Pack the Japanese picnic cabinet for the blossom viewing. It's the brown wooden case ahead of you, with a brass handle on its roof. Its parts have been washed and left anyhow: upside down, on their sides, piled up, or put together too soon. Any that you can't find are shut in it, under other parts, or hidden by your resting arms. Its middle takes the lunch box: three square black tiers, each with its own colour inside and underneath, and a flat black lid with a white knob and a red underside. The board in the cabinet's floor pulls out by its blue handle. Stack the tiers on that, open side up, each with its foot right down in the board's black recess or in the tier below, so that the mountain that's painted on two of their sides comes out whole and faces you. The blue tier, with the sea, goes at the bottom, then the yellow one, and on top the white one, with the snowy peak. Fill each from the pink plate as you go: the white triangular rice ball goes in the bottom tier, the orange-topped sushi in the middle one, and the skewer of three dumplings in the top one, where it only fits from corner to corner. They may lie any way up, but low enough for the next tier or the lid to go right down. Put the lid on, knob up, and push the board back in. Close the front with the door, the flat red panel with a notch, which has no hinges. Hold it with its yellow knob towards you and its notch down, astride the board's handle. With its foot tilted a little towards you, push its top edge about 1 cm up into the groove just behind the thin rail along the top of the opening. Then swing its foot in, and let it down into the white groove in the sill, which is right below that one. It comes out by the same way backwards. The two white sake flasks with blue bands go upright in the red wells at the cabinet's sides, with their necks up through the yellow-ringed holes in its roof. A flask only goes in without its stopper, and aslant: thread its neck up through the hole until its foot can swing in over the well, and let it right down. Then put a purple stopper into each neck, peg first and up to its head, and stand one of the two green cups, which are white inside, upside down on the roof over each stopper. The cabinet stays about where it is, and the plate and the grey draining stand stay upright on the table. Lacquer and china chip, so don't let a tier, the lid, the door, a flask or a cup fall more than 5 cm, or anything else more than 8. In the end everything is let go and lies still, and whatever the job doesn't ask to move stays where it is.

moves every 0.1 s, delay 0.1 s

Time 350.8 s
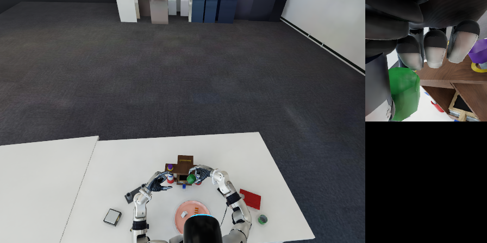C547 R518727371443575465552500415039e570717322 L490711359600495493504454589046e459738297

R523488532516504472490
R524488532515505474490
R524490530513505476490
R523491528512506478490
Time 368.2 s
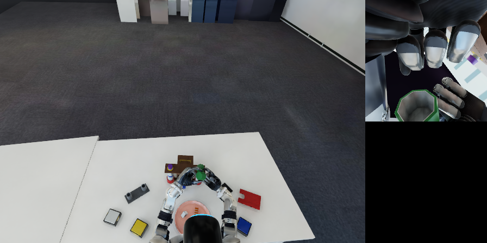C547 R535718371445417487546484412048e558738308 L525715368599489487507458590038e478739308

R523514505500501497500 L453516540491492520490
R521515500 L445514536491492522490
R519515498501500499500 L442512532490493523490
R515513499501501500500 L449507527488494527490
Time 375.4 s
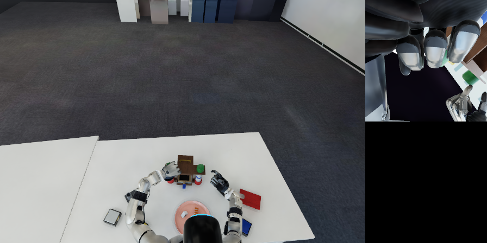C547 R546726372444418487545483412048e563734312 L495734378517596521588476541034e454715319

L522540483508522516500
L522543485508522515500
L520546486508521515500
L515541492507517511500
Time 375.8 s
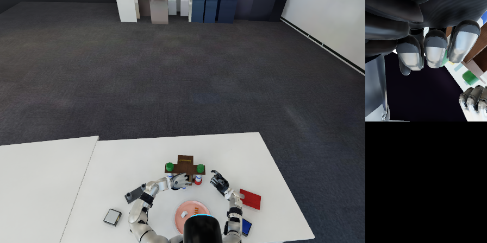C547 R546726372444418487545483412048e563734312 L504748372505596527599491512034e457718319

L510534499505512508500
L503524505503506505500
L500516508502503503500
L498507507
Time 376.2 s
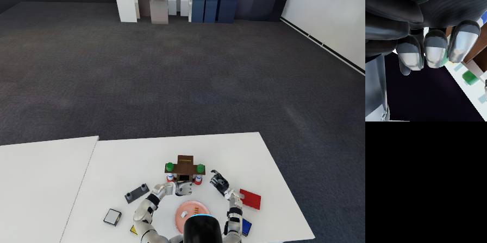C547 R546726372444418487545483412048e563734312 L508760370501595531600501496034e461721321

L498502505
L499499504
L499498503
L499497503
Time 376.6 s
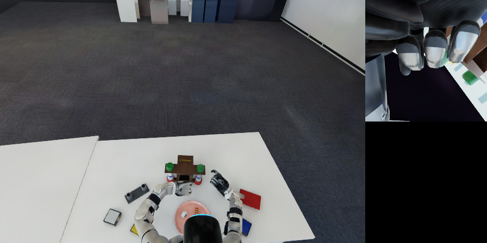C547 R546726372444418487545483412048e563734312 L508762371500595531600502495034e462721321

L499497503
L499497503
L500498502
L499499502
hold
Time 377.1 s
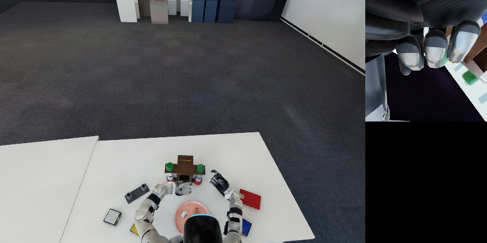C547 R546726372444418487545483412049e563734312 L508761372500595532600501496034e462721321

hold
hold
hold
L501506505
L502513510
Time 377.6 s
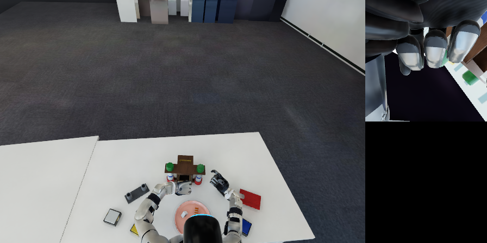C547 R546726372444418487545483412049e563734312 L508761372501595531600501496034e463721322

L501517513
L498518512
L497515509
L496512506e508494506
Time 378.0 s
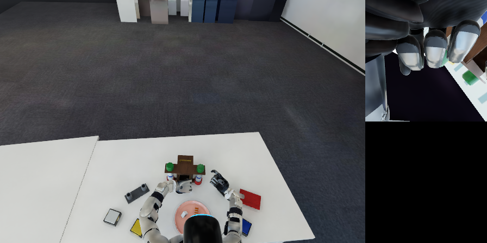C547 R546726372444418487545483412049e563734312 L509766376502595532600500496034e468721324

L498508503e504493505
L499507500
L499506498499500500468
L500503499499500500468
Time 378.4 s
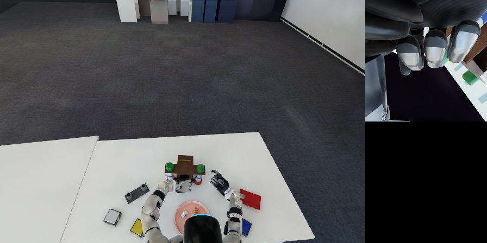C547 R546726372444418487545483412049e563734312 L508768378500595532600501496026e470719326

L501502499500500500487
L501502499500500501487
L501502499500500501487
L501502499
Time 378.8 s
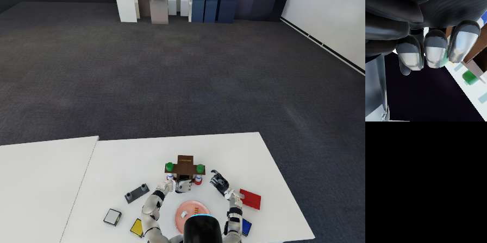C547 R546726372444418487545483412049e563734312 L508768378501595532600501496017e470719326

L501502499
L501501499
L501502499
L501501499
hold
L501502499
L501501499
L501501495
L500502492
L501501485
L500501481
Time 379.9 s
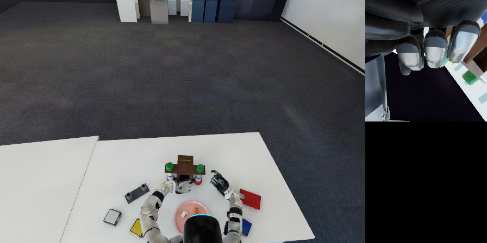C547 R546726372444418487545483412049e563734312 L508768376501595532600501497017e467720324

L500500474
L500500470
L500500468
L500499468
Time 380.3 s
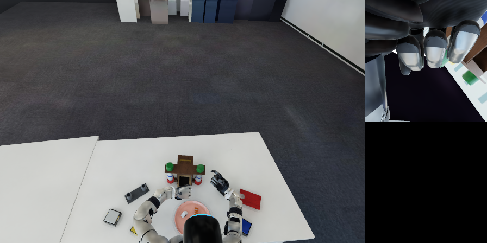C547 R546726372444418487545483412049e563734312 L508768368501595532600501497017e460722319

L500499472
L500499476
L499499478
L499499478
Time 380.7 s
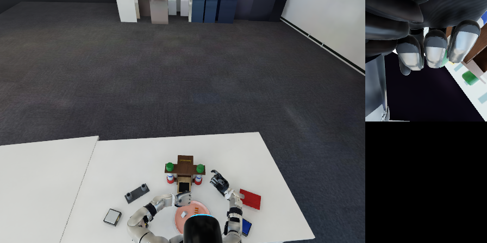C547 R546726372444418487545483412049e563734312 L508768359500595532600501497017e455723314

L499499483
L500499487e493497495
L500499492
L500500494
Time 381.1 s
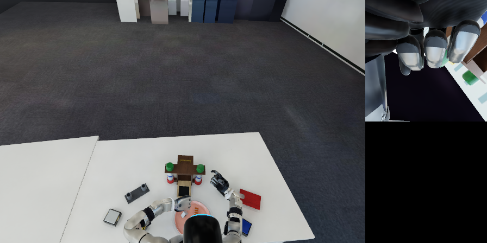C547 R546726372444418487545483412049e563734312 L507768353500595532600501497017e452724311

L500500497
L500499498
L500499498
L500500498
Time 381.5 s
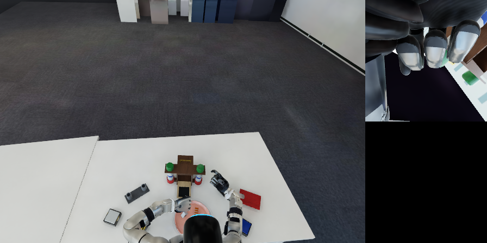C547 R546726372444418487545483412049e563734312 L507768353500595532600501497017e452723310

hold
hold
hold
R509508492499503490500 L500500499500501500516
R519517485499506480500 L501500500500500500516
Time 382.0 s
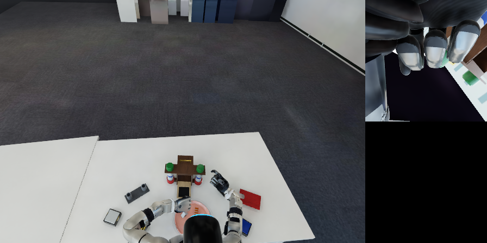C547 R547726372443419488544483412049e564734311 L507768352500595532600501497017e452723310

R524524478499507470509 L501494499500500500508
R523525476499506466509 L498489500
R522526474499506463513 L499481497
R521526474499505463510 L500475496
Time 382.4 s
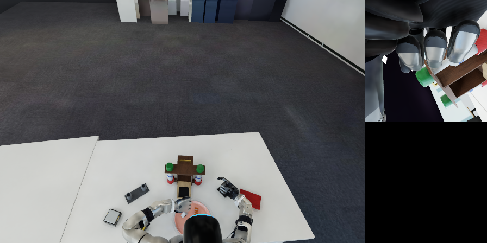C547 R556735364418443494528469409058e571735302 L507765351500595532600502496024e451722310

R520525475500505463513 L501482497
R521524476500505462510 L501492498
R521524476501505462505
R522523477502505462500 L499500502
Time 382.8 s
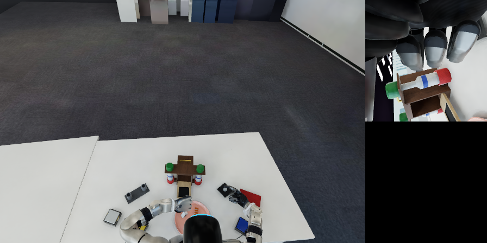C547 R563745355401485500507460409072e578733291 L508760350500595533600501495024e449720310

R524522476503506462500 L499500502
R526521475504508462500 L499500502
R527518473504509463500 L498500502
R528514473504509465500 L499500502
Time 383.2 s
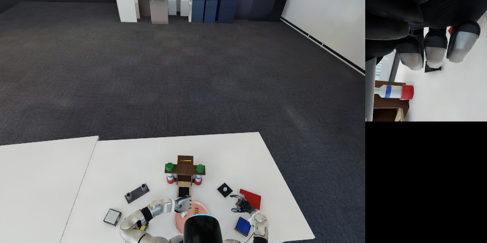C547 R571754345404528506484464408073e581731278 L508760350500595532600501496024e449720310

R530510471504510466500
R532508469503511467500
R532505466503511468500
R532503465502511468500
